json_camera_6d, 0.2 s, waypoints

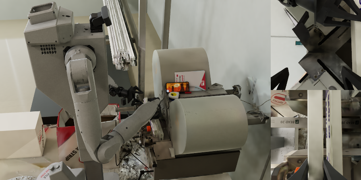R 108 184 1945, -5 47 88, 99 -10 11, 21. L 41 53 1985, 89 24 -40, 2 84 54, 80. Camera 1340, 0 -83 -56
{"right": {"position": [0.108, 0.184, 1.945], "rotation": [-0.141, -0.877, 0.460, 0.989, -0.103, 0.107], "gripper": 0.021}, "left": {"position": [0.041, 0.053, 1.985], "rotation": [-0.462, 0.489, -0.739, 0.021, 0.840, 0.543], "gripper": 0.080}}

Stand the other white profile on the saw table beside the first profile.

{"right": {"position": [0.109, 0.202, 1.957], "rotation": [-0.166, -0.876, 0.453, 0.986, -0.149, 0.073], "gripper": 0.000}, "left": {"position": [0.030, 0.029, 1.990], "rotation": [-0.455, 0.499, -0.738, -0.004, 0.827, 0.562], "gripper": 0.080}}
